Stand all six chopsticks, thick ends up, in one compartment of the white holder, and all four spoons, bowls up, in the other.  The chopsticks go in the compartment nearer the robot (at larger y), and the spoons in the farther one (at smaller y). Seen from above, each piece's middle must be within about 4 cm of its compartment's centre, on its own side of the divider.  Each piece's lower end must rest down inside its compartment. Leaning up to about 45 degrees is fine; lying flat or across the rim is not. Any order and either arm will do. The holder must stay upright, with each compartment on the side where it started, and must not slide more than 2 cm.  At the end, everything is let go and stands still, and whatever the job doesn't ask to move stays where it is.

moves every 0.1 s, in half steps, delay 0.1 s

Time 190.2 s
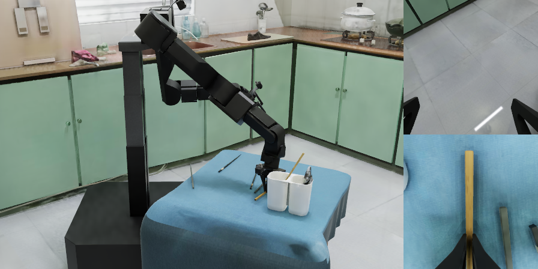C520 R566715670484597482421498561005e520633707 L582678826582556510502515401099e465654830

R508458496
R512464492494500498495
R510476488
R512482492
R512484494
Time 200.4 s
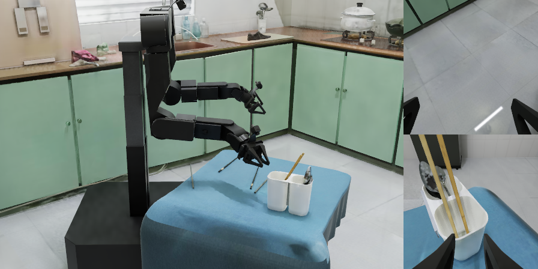C520 R562679651552536423417501444029e465655691 L582678826582556510502515401099e465654830

R500522520522528512500
R500520516520528510500
R496522512520528510500
R492524510522530508500
R492524510522530508500
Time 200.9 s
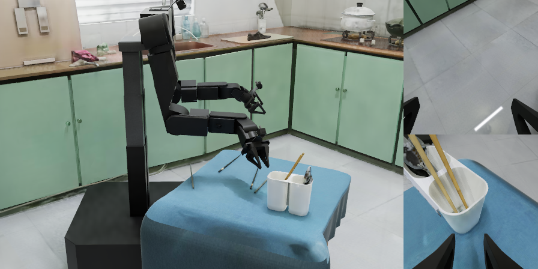C520 R562685658529556423406501466029e479654700 L582678826582556510502515401099e465654830

R494524512524530506500
R494522512522530506500
R490526514524532504500
R492528516526530504500
R492526516526530502500
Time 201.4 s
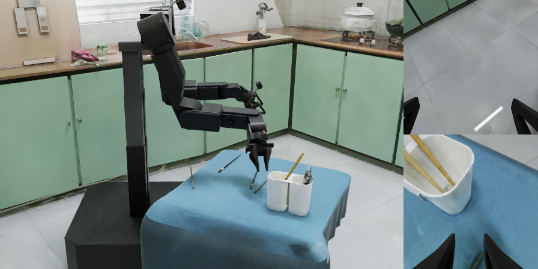C520 R561690663507573432400501491029e491651706 L582678826582556510502515401099e465654830

R492526514526532500500
R490526516526532500500
R492526518526530498500
R490526518526532496500
R488526518526532496500e531480533
